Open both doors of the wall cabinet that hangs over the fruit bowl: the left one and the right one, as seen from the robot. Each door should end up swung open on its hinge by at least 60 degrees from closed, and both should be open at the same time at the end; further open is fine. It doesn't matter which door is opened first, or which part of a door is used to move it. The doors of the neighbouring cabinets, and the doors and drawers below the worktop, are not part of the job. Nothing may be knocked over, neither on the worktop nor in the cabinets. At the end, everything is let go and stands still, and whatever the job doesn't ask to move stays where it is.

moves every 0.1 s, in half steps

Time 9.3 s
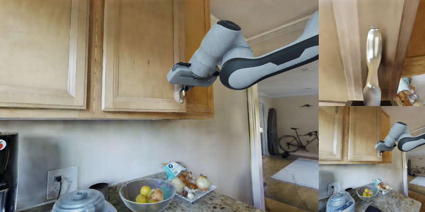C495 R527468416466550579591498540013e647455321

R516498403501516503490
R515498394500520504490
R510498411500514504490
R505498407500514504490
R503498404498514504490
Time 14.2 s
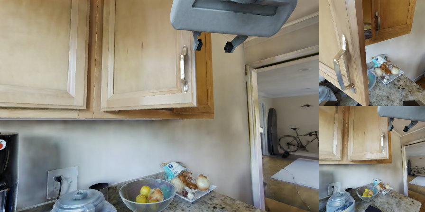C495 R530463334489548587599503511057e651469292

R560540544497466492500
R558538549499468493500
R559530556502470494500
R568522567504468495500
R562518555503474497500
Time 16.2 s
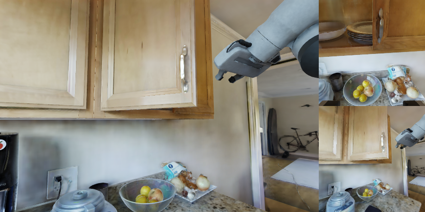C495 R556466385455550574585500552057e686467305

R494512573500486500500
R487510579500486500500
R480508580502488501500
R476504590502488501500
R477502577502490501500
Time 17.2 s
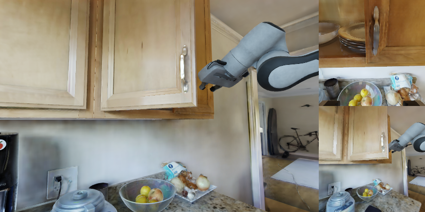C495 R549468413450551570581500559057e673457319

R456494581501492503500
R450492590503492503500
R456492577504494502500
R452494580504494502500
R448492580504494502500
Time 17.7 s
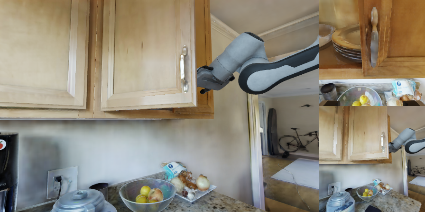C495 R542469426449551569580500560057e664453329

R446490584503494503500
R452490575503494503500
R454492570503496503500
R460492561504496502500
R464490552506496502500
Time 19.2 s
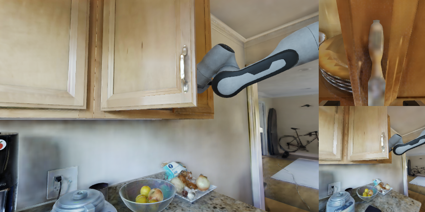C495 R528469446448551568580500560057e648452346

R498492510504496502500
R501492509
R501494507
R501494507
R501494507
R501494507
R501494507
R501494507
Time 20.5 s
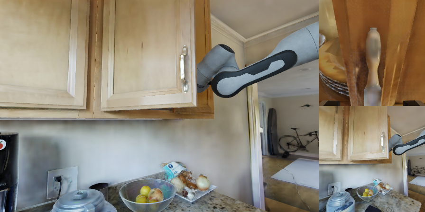C495 R528468447447550569579499561057e648452347

R498500499499498502460
R500502500499498502460
R500502500499500502461
R502502501497500501482
R500500500500500500500
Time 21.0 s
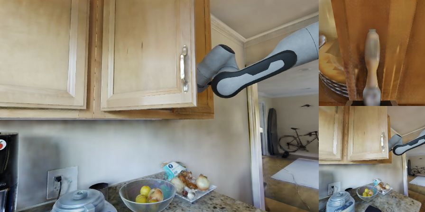C495 R528467447447549569579499562013e648452347

hold
hold
R500500500500500500514
R500500500500500500487
R500500500500500500487
R500500500500500500487
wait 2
R512502486500496500490
R527502470497490501490
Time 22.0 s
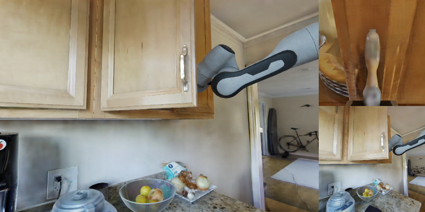C495 R528467447447549569579499562013e648452347

R550502451497482501490
R573502433497478501490
R591504420498476499490
R580504431500484500490
R588502432500484500490
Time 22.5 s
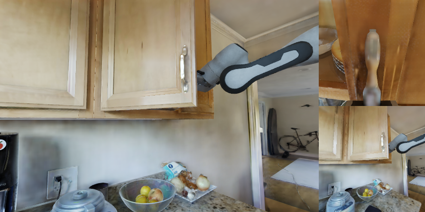C495 R536467440438550561570499572013e657452341

R596502435499480502490
R603502432497476501490
R587502445497482503490
R595502448497482503490
R600502450497480503490
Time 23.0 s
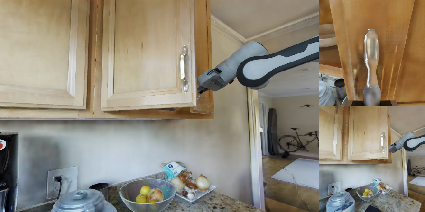C495 R548467431431549553560498580013e672453336

R611502450497476501490
R594502461496482500490
R601502464496480500490
R607502466496480500490
R615502467496476500490
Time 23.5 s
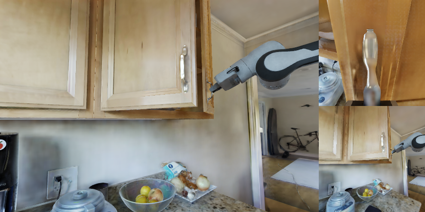C495 R561467426425550545550498587013e689459335

R597502475495480502490
R602502479495480502490
R606502485497478503490
R614502486497476503490
R594502491497480503490
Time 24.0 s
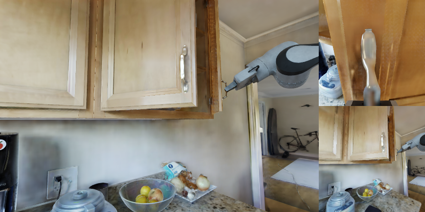C495 R574467422421550536540498592013e704467335

R598502497496480505490
R601502500496478505490
R609502503497474503490
R587502505497480503490
R591502511496480505490
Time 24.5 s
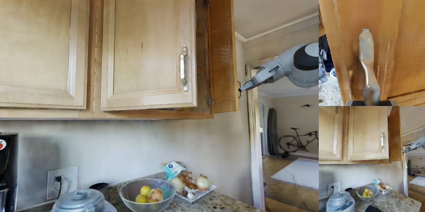C495 R590467422417551525528498596013e717478335

R591502515497478503490
R592502518497476503490
R577502518497478503490
R568502519497480503490
R557502519497482501490
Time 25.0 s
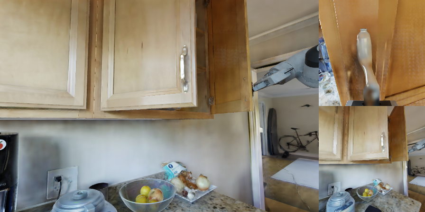C495 R605467424415550516517498598013e724488336

R548502520497484501490
R540504518497486501490
R533504515496486500490
R527504513496488500490
R523504514496488500490
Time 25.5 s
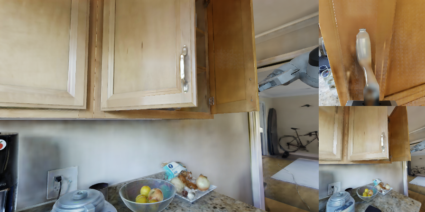C495 R613467426414550510510499599013e727492337

R521504513497490501490
R521504513497490501490
R521504513497490501490
R517504511497492501490
R511504509496494500490
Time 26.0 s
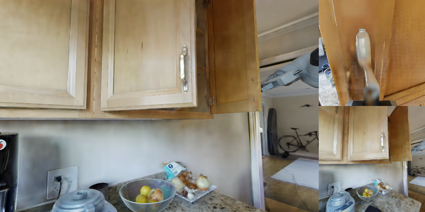C495 R616467427413549507507499600012e728493338

R506504507496494500490
R502504505496494500490
R500504504497494501490
R500504504
R500504504
R500504504
R515504506497496501540
R527504507497496501540
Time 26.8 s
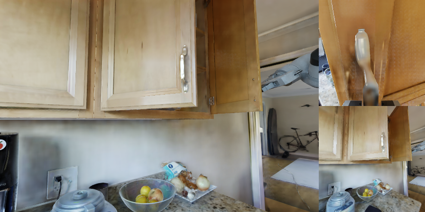C495 R617467428413549507507498600028e728493338

R546504510496494500539
R553508502496494498517
R554512496497494497500
R549514492497494497500
R541516489497494497500
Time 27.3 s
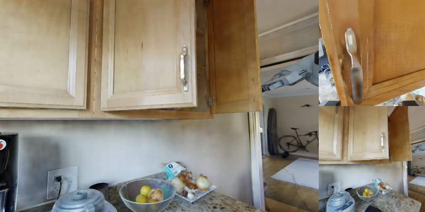C495 R624465431413548507508499600056e729495337

R532518489497494497500
R528518490497494497500
R526518489497494497500
R526518489498494495500
R528520490498494495500
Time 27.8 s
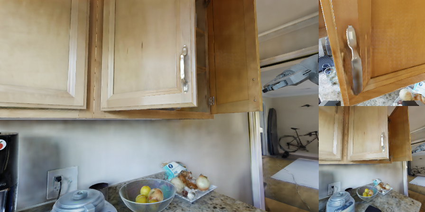C495 R629465431412547507508499600056e729496336

R522520489498494495500
R515520489498494495500
R512520487496494494500
R507518488496494494500
R506514490497494497500
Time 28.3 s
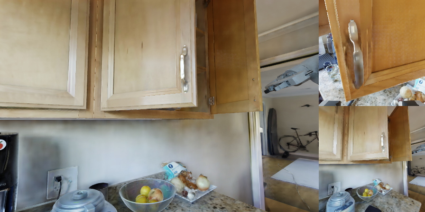C495 R631466431413549506507499600056e730497336

R506512491
R505510493
R505510493
R503510493
R503510493
R503510493
R503510493
R503510493
R502508494
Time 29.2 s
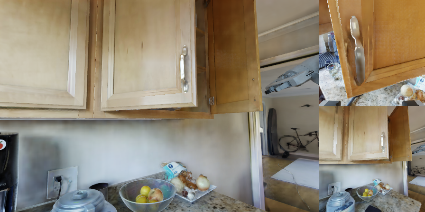C495 R632467430414550505506499600056e730498336

R500504496
R497502497
R497500497
hold
hold
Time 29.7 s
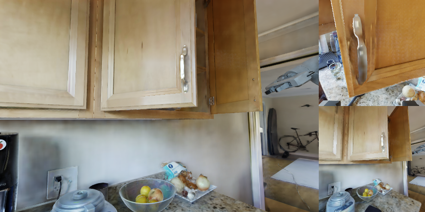C495 R631468430413550504504499600056e731499337

hold
hold
hold
hold
hold
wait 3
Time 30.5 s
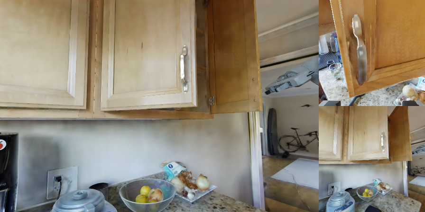C495 R631468430413550504504500600056e731499337

hold
hold
hold
hold
hold
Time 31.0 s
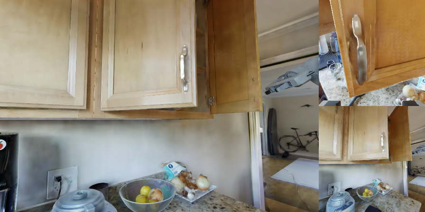C495 R631468430413550504504500600056e731499337

done
